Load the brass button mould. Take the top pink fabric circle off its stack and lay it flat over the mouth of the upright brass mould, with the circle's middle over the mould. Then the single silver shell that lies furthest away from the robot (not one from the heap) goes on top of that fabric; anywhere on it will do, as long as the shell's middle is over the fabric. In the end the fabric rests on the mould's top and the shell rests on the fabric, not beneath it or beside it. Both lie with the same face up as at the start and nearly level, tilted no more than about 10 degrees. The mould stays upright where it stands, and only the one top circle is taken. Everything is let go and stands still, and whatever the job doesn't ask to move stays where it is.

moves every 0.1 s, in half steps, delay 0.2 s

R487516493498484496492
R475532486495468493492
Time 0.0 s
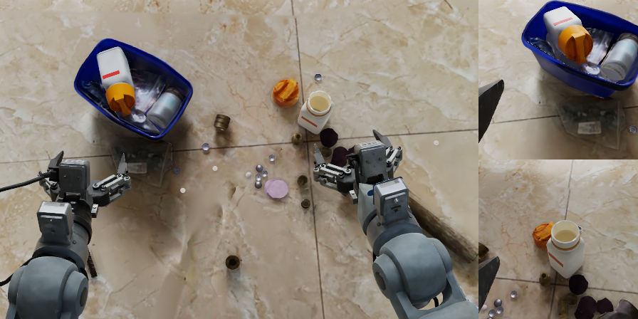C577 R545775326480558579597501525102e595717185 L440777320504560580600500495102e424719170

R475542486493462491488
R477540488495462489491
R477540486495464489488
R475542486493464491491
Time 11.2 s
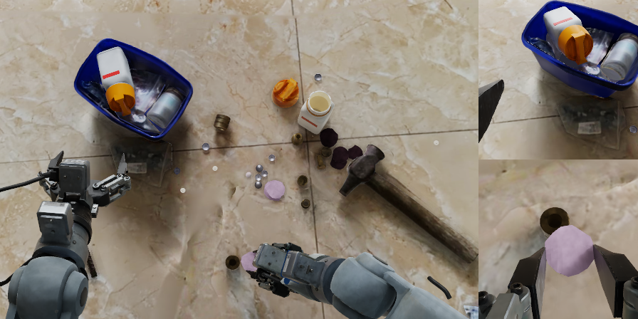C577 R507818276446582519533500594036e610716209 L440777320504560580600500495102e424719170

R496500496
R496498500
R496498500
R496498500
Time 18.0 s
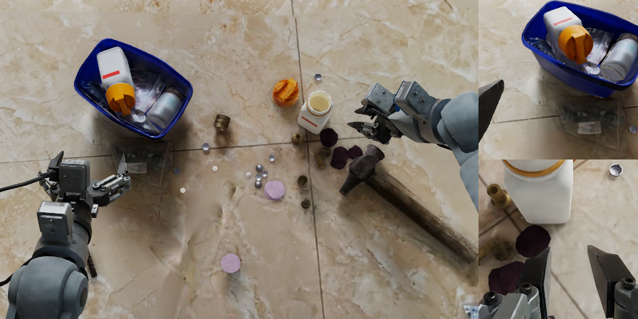C577 R557815346453584527550501587029e609714246 L440777320504560580600500495102e424719170

R513502552500504500500
R500510546
R483518555
R474514564
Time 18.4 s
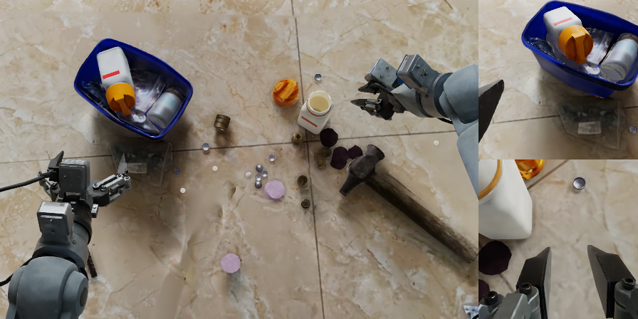C577 R559816358454584527552501586029e603713256 L440777320504560580600500495102e424719170

R488508543
R486512523
R475516512
R467514511
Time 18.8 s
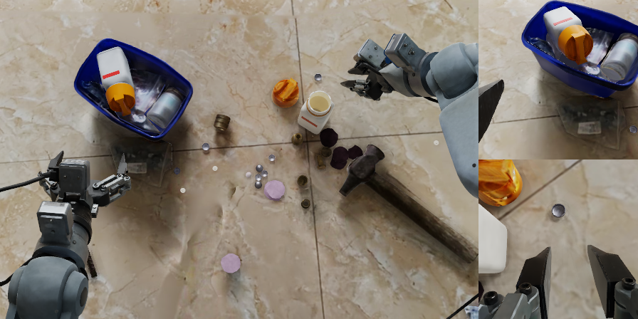C577 R554818368454584527552501585029e594713266 L440777320504560580600500495102e424719170

R475512510
R485510509
R485508507
R487506507
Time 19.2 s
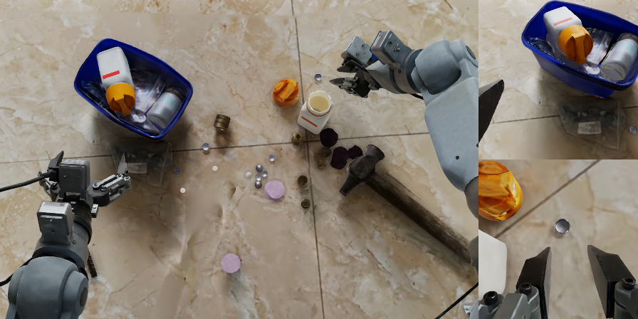C577 R549821370454584527552501585029e589714269 L440777320504560580600500495102e424719170

R487506505
R487506505
R487508505
R492506503
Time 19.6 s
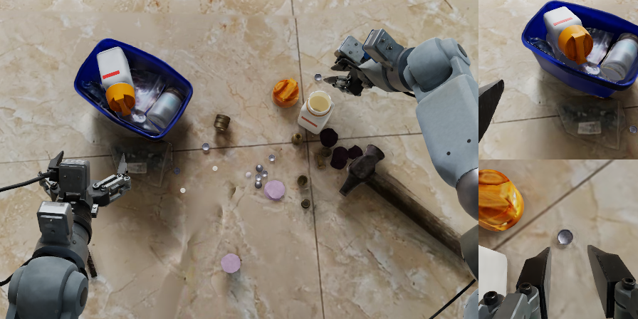C577 R546822371454584527552501585029e587714271 L440777320504560580600500495102e424719170

hold
hold
hold
hold
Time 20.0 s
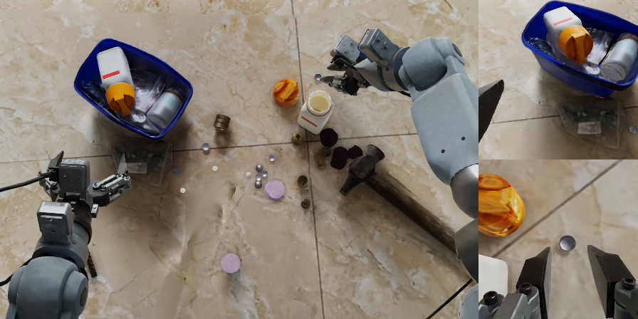C577 R545822371454584527552501585029e585714272 L440777320504560580600500495102e424719170

hold
R494512503
R487520507
R487522505
R496520504
R502518502
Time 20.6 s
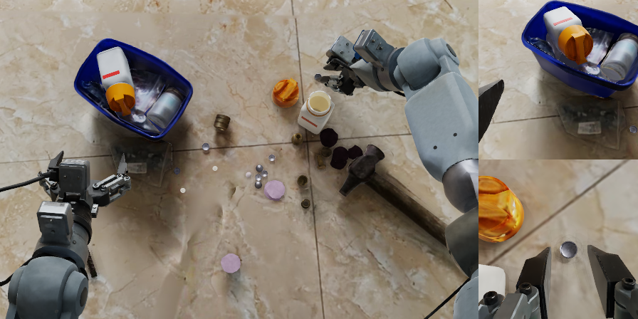C577 R543825372454584527552501586029e581713275 L440777320504560580600500495102e424719170

R502516500
R500516500
R500516500
R500512500
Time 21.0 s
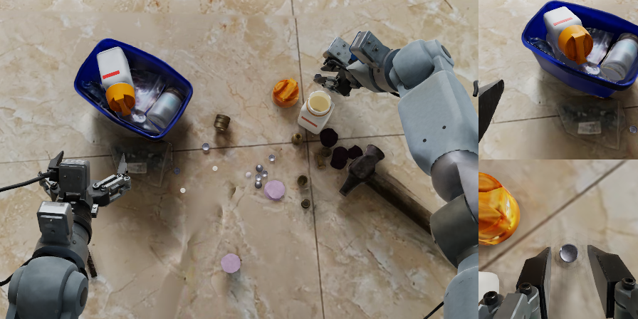C577 R542828373454584527552501586029e577712278 L440777320504560580600500495102e424719170

R504508500
R504506500
R502504500500500498495
R502502500500500498495
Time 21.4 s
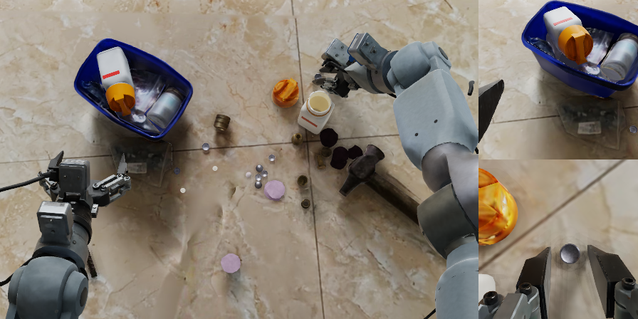C577 R542830373454584527552501586029e573711281 L440777320504560580600500495102e424719170

R500500498500500500494
R502502498498500500494
R502502498498500500494
R502500498500500500494e504500498
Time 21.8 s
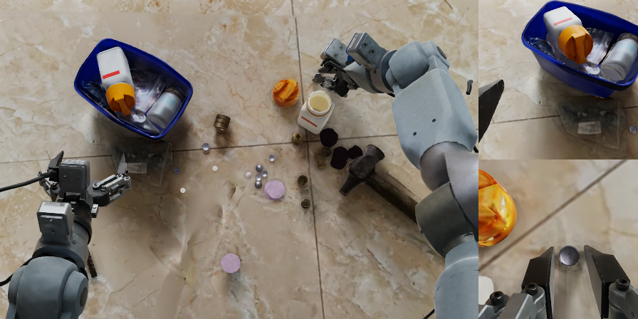C577 R541830373454585527552500586023e572710281 L440777320504560580600500495102e424719170

R500500498500500500494e507504495
R500502498500500500494
R498500502500500500494
R500500500500500500494
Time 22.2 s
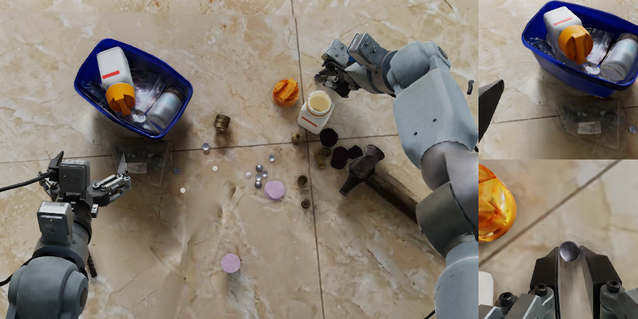C577 R542830373454585527551500586016e572710281 L440777320504560580600500495102e424719170

R500500500500500500495
R500500500500500500495
R500500500500500500507
hold
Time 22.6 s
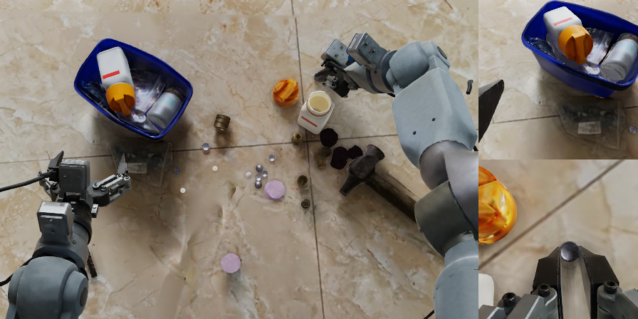C577 R542830373454585527551500586014e572710282 L440777320504560580600500495102e424719170

hold
hold
R502488500
R504478498
R508464497
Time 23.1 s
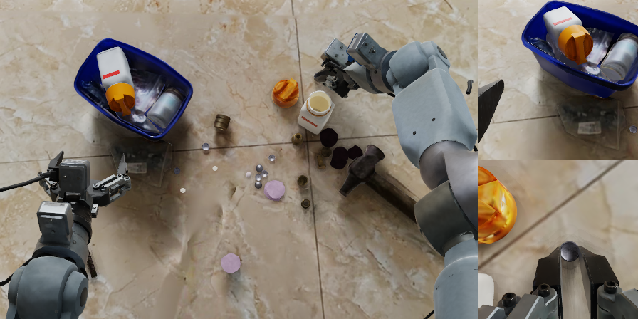C577 R542830373455585527552501586014e573710281 L440777320504560580600500495102e424719170

R509456495
R523454494
R531458493
R546468480
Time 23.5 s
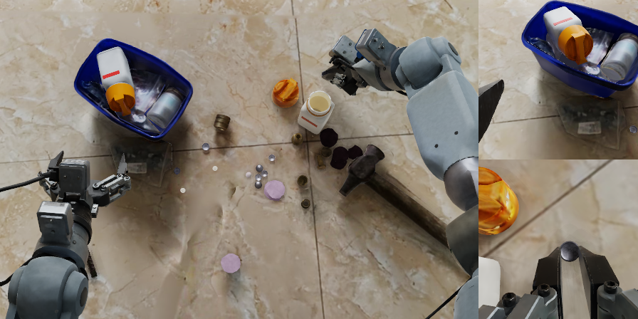C577 R546824372455585527552501585014e584713274 L440777320504560580600500495102e424719170

R553474469
R547482468
R527486454
R510486439
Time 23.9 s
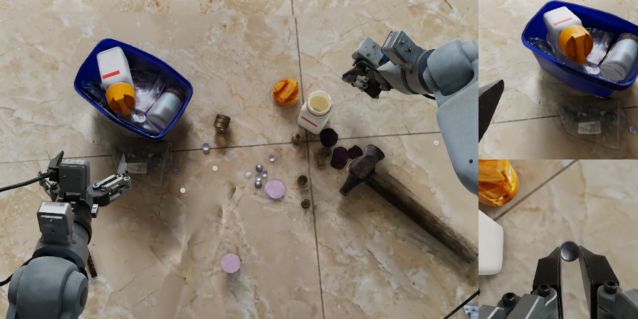C577 R556818368455585527552500586014e595713266 L440777320504560580600500495102e424719170

R507490426
R495492427
R483494428
R479494426
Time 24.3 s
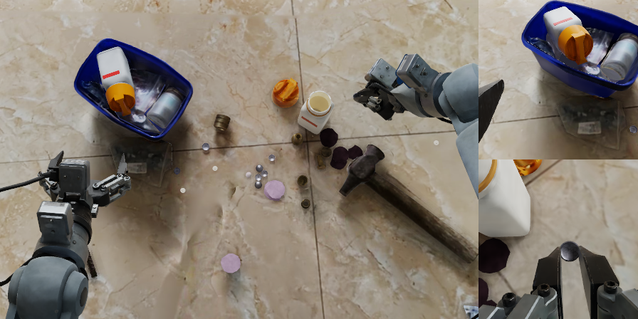C577 R559816355455585527552501585014e605713254 L440777320504560580600500495102e424719170

R475494427
R469496431
R462496432
R462496434
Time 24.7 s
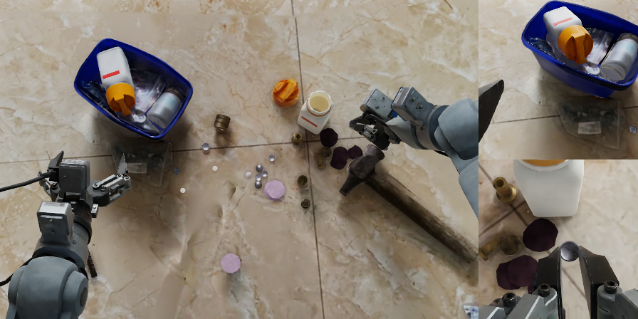C577 R556815341455585527552500585014e611713241 L440777320504560580600500495102e424719170

R462496434
R458496436
R456498435
R454498439
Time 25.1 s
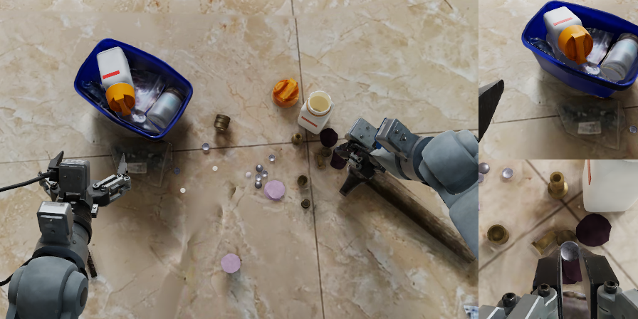C577 R548815328455585527552500586014e614713231 L440777320504560580600500495102e424719170

R454498439
R452496439
R450496439
R450498439
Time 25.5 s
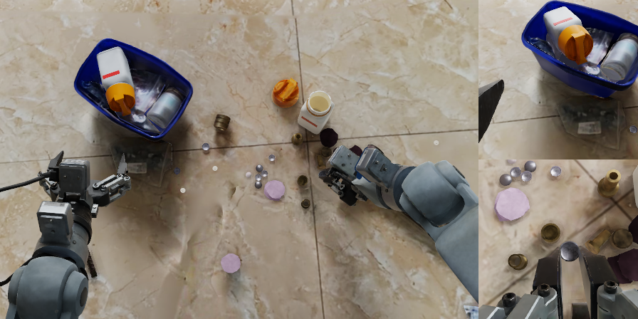C577 R540815316455585527552500585014e614714223 L440777320504560580600500495102e424719170

R450500439
R448500439
R448500439
R448500439
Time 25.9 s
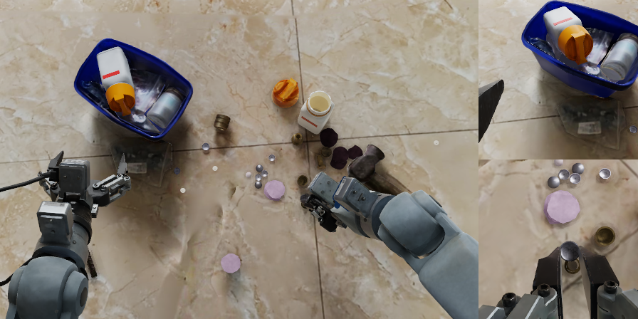C577 R531815304455585527552500585014e613714216 L440777320504560580600500495102e424719170

R448502439
R448502441e490504477
R448504441e490504479
R448504441
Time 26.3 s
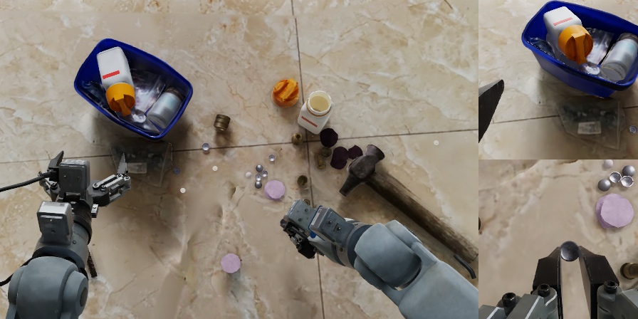C577 R521816293455585528552500585014e611716210 L440777320504560580600500495102e424719170

R451504443
R467502463
R473502471
R476504476
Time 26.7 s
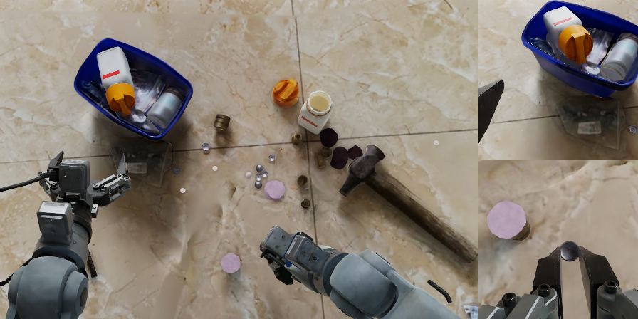C577 R512817282454585527552501586014e608717206 L440777320504560580600500495102e424719170

R473504471
R480502476
R484502482
R487502487
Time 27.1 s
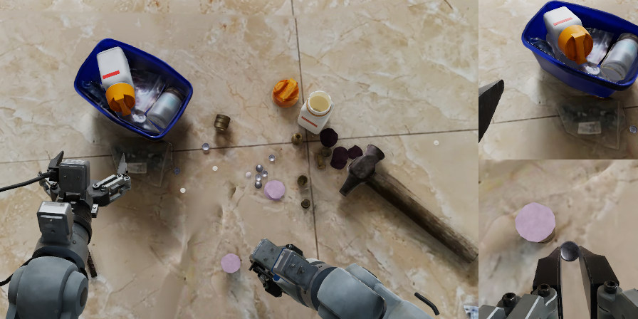C577 R508818277454585527552500586014e606718203 L440777320504560580600500495102e424719170

R487502489
R489502487
R489502487
R489502487
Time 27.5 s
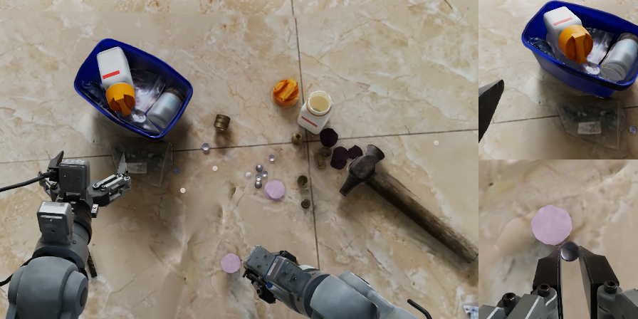C577 R505818275454585527552500586014e604719202 L440777320504560580600500495102e424719170

R493500493
hold
hold
hold
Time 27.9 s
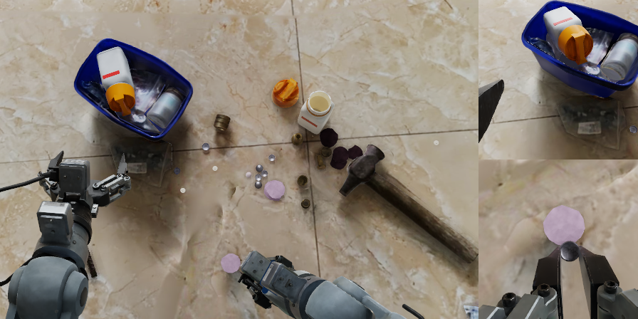C577 R503818273454585527552501586014e603719201 L440777320504560580600500495102e424719170

R491502505
R481504510
R477508514
R481508512
R487508509
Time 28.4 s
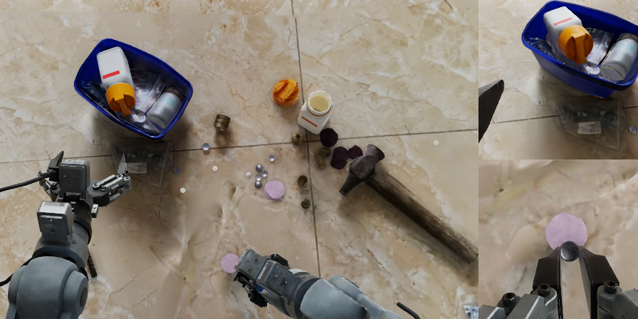C577 R501819274454585527552501586014e602720202 L440777320504560580600500495102e424719170

R489510507
R491512505
R494514503
R494512503
